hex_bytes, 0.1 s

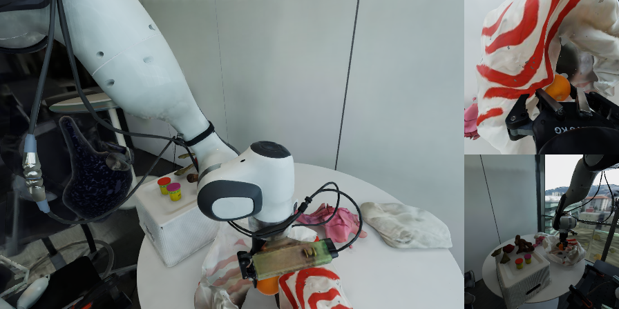R 50 507 359, -1 100 -1, -98 -1 -21, 68. Camera 605, -3 43 90, 100 8 0

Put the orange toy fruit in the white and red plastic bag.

8057FF869800800800AD3
